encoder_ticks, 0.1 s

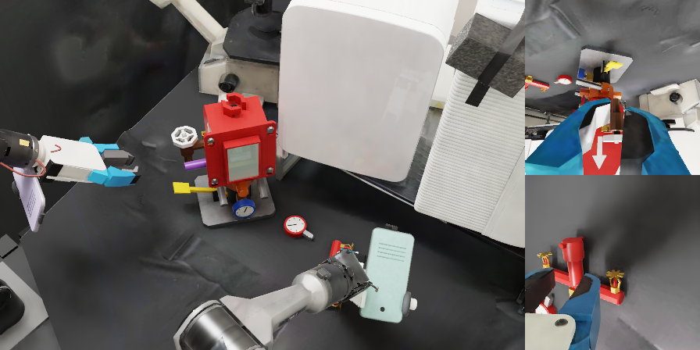R joints -10 91 -55 23 35 176, 404 -277 53, 46 11 -88, -82 -33 -47, 34. L joints -5 59 -59 -16 58 -20, 315 141 194, 65 -31 -69, 44 90 1, 18. Camera -191 -482 1119, 53 34 -78, 54 -84 0
1929,3081,1419,2308,2450,4052,34,1987,2722,1374,1865,2704,1824,18

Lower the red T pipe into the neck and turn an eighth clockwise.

1934,3094,1421,2313,2434,4047,34,1987,2722,1374,1865,2704,1824,18
